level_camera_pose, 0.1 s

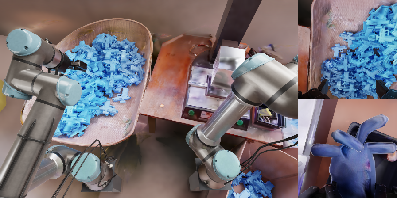R 706 895 586, 0 100 -1, 100 0 2, 58. L -353 573 533, 2 88 47, -100 2 1, 87. Camera 1461, -2 84 54, 100 3 0
R677724397500600499600500502058 L412643383502588547400502501087

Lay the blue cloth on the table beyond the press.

R676724397500600499600500502017
